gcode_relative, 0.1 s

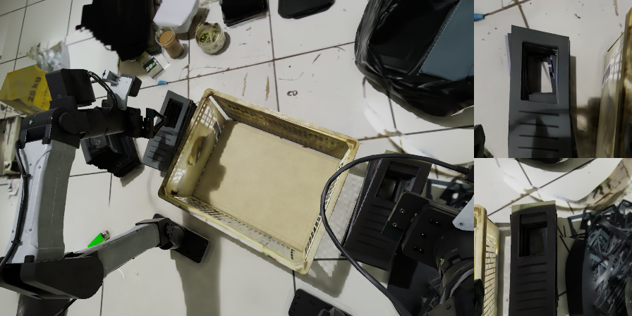R 275 -275 324, 50 -2 -87, -2 -100 1, 98. L 276 347 221, 45 5 -89, 11 -99 0, 98. Camera 198 -131 756, 11 36 -93, 39 -87 -29

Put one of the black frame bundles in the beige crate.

T2 G91 G1 X0.4 Y4.1 Z-6.6 A0.0 B0.0 C0.2 S98.2
